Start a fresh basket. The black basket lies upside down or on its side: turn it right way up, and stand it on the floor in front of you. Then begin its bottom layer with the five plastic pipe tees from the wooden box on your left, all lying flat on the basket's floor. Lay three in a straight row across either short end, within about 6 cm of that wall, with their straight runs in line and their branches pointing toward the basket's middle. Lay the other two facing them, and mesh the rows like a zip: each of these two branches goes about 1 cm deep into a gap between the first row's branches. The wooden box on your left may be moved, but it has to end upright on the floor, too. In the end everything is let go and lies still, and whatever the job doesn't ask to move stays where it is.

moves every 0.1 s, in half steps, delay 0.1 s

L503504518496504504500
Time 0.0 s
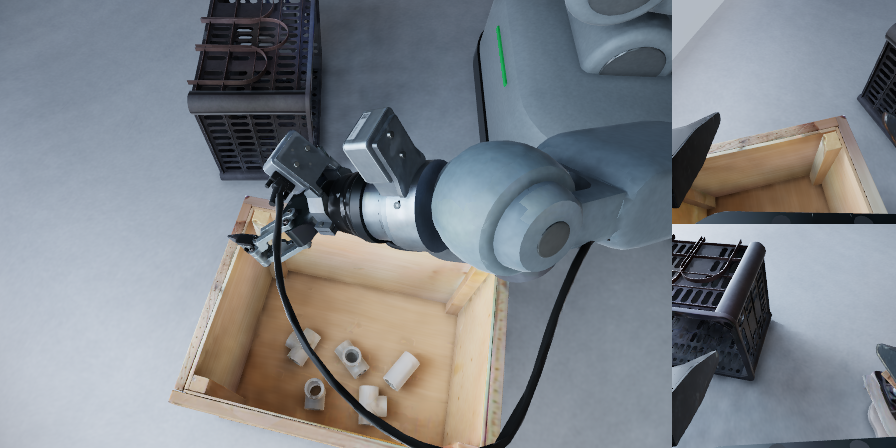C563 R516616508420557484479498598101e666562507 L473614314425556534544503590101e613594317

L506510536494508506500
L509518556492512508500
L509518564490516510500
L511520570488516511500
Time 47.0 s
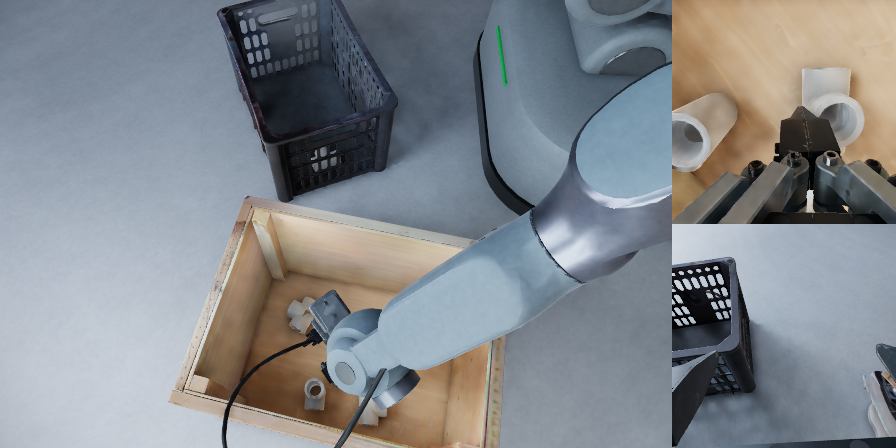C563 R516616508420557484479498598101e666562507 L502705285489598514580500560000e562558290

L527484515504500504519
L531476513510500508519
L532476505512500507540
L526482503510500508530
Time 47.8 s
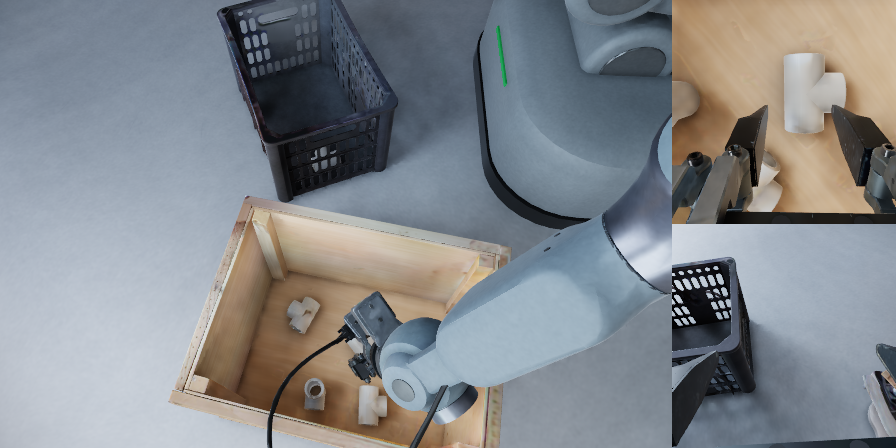C563 R516616508420557484479498598101e666562507 L511700288482595524580500560045e570550286

L512492501506500506514
L514492499506500506500
L512494497
L506498496
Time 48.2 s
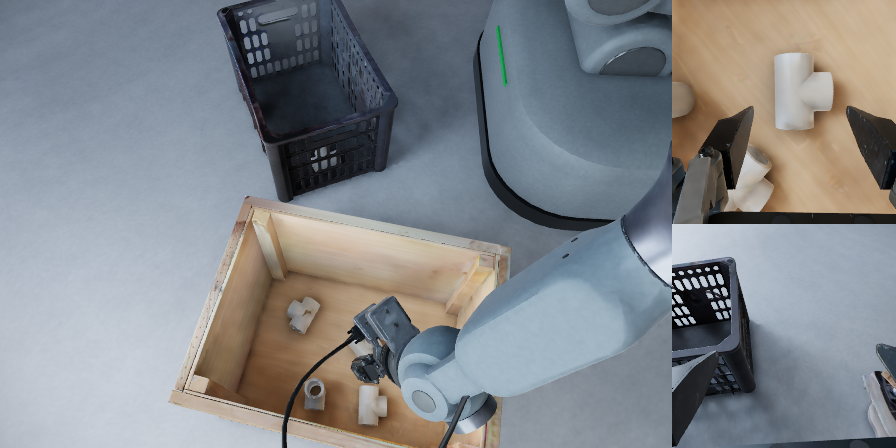C563 R516616508420557484479498598101e666562507 L513698289479594527580501560062e571549285

hold
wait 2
L496512504
L494526510
L495536516500498500500
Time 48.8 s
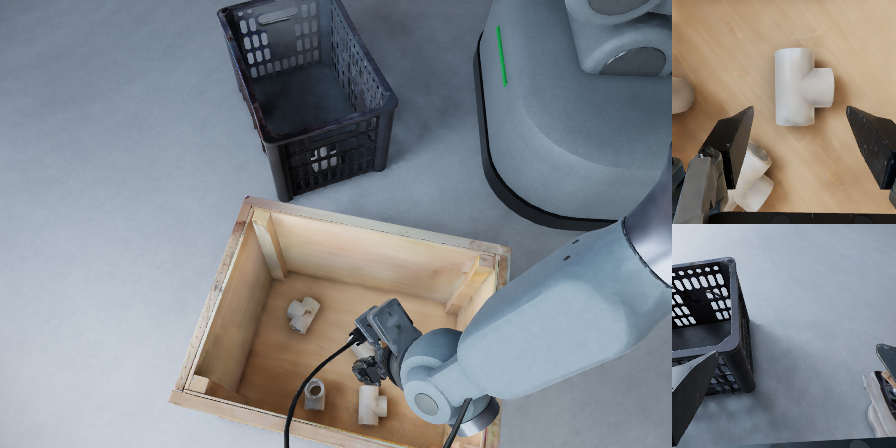C563 R516616508420557484479498598101e666562507 L513699289478594527580501560062e571550285

L497536512
L496530506
L498518502
L496514502
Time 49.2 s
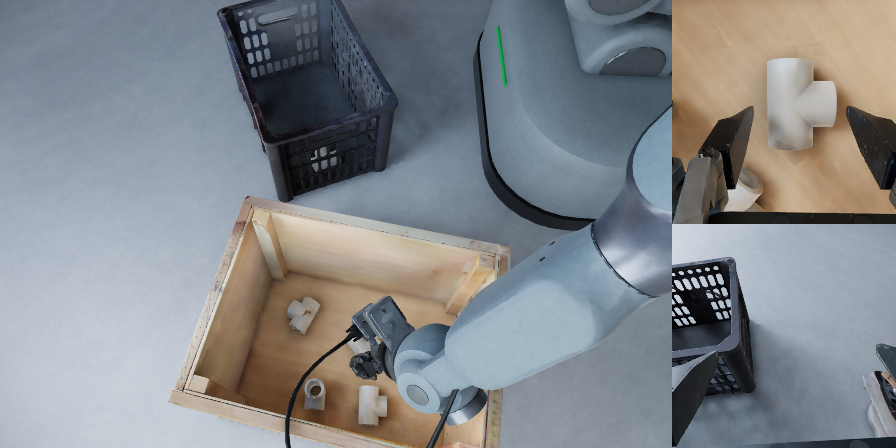C563 R516616508420557484479498598101e666562507 L512706291478594527579501561062e569555287

L498516502
L496516506
L498514504
L498512502
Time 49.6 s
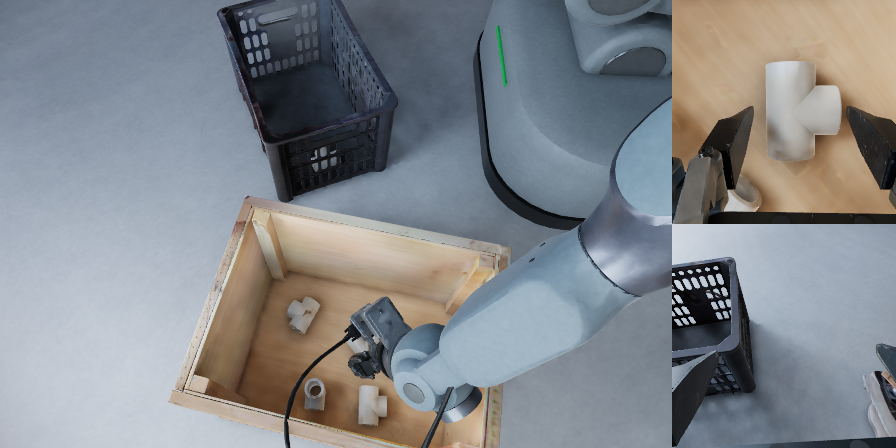C563 R516616508420557484479498598101e666562507 L512708292478594527579501561062e568558288

L498512502
L498514502
L498510502
L500504502500500498474
